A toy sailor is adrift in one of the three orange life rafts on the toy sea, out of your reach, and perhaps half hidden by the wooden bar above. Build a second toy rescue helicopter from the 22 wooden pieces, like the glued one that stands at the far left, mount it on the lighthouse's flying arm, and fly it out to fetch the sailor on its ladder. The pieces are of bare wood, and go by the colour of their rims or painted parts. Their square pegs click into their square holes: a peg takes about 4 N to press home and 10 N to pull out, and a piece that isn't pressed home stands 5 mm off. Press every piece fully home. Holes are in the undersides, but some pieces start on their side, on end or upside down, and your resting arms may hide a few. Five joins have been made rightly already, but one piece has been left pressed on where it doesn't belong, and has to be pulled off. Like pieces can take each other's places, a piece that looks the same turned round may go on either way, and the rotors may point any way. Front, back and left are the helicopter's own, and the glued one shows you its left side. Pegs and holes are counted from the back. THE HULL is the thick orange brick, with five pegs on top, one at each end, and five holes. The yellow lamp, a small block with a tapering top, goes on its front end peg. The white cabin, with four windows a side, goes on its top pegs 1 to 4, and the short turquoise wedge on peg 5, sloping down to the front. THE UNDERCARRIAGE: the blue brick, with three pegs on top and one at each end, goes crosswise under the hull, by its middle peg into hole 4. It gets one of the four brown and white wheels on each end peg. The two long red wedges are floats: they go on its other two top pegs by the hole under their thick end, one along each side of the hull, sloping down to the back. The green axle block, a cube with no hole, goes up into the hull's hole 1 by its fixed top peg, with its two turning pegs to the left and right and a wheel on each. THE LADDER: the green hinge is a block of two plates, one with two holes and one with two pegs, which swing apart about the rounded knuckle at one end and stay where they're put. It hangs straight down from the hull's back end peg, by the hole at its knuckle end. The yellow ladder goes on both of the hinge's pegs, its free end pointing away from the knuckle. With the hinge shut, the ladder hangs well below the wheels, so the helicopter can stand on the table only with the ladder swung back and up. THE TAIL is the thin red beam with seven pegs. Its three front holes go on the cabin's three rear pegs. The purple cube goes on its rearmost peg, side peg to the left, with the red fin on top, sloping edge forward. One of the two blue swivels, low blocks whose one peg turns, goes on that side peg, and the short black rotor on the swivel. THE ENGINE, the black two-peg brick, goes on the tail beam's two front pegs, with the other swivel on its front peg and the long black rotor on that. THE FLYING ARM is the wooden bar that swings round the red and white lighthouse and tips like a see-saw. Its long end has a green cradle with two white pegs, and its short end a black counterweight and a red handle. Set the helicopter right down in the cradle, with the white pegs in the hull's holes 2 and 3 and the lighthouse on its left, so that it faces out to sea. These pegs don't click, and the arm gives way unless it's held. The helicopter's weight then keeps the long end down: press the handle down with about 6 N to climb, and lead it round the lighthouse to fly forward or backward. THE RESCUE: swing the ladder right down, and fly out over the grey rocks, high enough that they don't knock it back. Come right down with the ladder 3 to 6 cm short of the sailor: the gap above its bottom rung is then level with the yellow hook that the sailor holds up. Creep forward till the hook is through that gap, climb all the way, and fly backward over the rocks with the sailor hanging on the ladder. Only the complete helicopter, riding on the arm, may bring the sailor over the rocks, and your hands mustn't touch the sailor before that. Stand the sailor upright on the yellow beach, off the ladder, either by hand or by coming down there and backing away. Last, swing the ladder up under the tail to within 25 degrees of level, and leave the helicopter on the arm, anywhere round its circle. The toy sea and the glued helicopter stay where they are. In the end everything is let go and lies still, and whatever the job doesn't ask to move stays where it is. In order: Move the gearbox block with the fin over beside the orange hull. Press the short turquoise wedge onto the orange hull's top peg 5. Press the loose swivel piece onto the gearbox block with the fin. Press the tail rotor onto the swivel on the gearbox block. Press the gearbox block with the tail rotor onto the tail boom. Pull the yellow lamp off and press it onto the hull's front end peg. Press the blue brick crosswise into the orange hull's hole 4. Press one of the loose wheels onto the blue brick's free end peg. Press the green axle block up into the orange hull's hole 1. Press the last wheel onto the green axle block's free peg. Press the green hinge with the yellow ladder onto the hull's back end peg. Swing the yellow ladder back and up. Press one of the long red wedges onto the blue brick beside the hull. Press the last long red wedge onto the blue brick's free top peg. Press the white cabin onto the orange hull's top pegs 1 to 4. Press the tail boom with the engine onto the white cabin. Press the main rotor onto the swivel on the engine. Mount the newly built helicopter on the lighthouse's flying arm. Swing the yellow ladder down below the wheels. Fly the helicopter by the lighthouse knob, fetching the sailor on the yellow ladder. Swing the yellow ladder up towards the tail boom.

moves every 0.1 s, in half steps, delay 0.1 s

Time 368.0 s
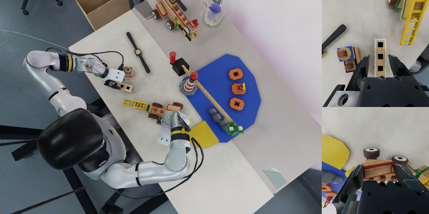C579 R509710270496600500404496528063e513642236 L455713317549586485471500404043e400643313

R510512506
R505508502
R501506502
R501504502
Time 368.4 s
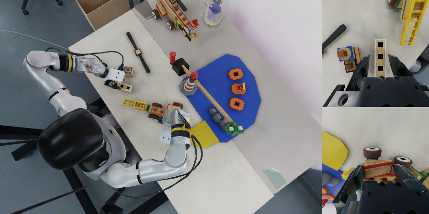C579 R510712270496600499404497527063e513645238 L455713317549586485471500404043e400643313

R501504502
R502504499
R502504499
hold
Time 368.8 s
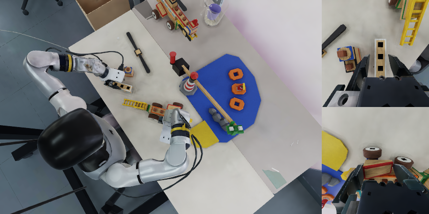C579 R510713271497600499404497527063e513645238 L455713317549586485471500404043e400643313

R500504500
R498506496
R496506493
R497506495
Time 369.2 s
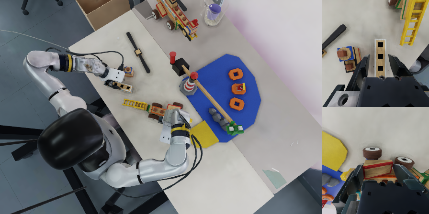C579 R510713271497600500404497527063e513645238 L455713317549586485471500404043e400643313

R498506496
R498506496
R498504496
R498504496
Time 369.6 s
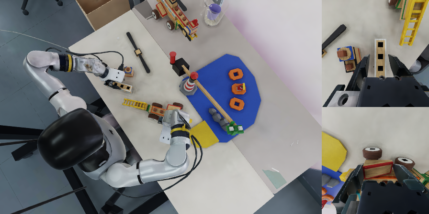C579 R510714271497600500404497527063e514646238 L455713317549586485471500404043e400643313

R498504496
R498504496
R498502496
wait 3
R501510497
R499516498496500502490
R497520495
R495524491495500503490
R495522491496500500490
